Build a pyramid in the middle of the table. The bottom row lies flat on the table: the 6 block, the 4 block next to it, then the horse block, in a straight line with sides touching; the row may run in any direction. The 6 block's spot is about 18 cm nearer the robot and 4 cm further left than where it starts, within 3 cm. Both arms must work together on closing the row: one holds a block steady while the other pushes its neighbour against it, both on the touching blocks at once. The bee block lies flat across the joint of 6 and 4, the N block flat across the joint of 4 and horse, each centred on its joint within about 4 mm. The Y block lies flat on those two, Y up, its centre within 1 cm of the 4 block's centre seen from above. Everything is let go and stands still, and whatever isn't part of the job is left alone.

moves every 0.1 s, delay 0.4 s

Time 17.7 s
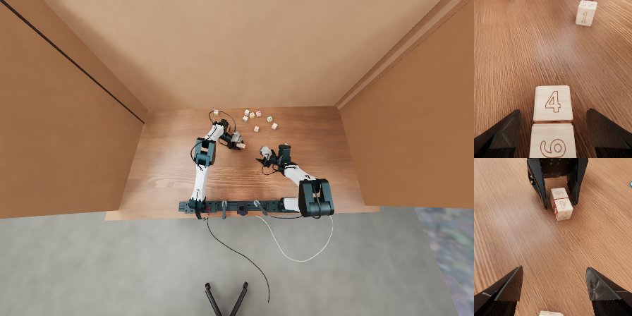C572 R540707323436560547556495583061 L510721347582549471467500406061

R510507488498501498500 L504501499
R504511491497500499500 L503501498
R501514492495499499500 L503502498
R501515493494499500500 L503502498
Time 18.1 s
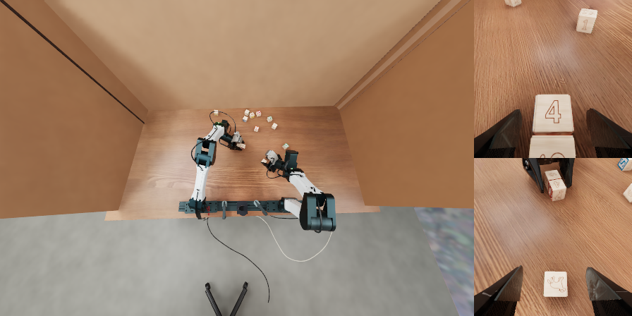C572 R548707318441563550562496578061 L512721346584546471468498405061

R501513495495499499500 L502502499
R501511496496500499500 L501502499
R500509498496500499500
R500506499 L500502500
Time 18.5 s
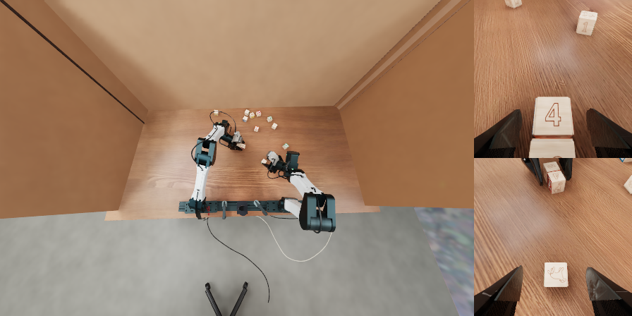C572 R549710317441566547562499578061 L512721346584546470468497405061

R501502500
R501498502
R501497502
R500497502
